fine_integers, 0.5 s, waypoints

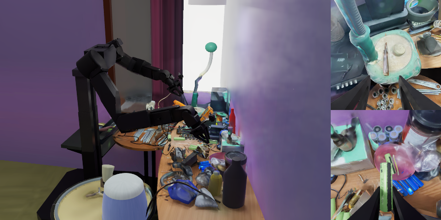R 622 -370 123, 60 -17 -78, -27 -96 0, 18. L 447 303 154, 68 -14 -71, -31 -94 -11, 44. Camera 570 -1825 810, -10 93 -34, 99 11 0
62178,-37025,12326,28598,-3927,9968,1754,44721,30275,15357,28438,-5225,11799,4386

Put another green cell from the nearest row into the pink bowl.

66756,-40909,11167,28464,-4216,9918,0,44729,30289,15357,28441,-5230,11794,4531
